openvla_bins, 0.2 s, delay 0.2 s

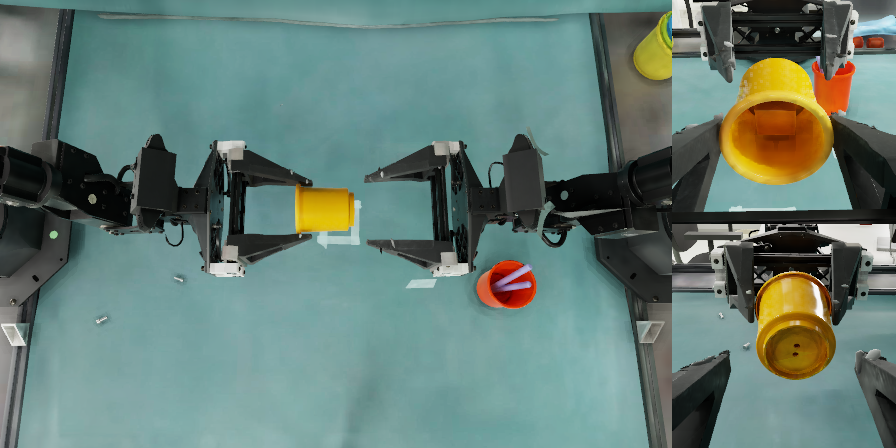R 50 -15 536, -100 1 0, -1 -98 20, 66. L -44 -17 536, 100 1 2, -1 98 -22, 57. Camera 668, 1 -21 -98

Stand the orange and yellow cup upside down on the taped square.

128 128 128 128 128 128 254 128 128 128 128 128 128 168
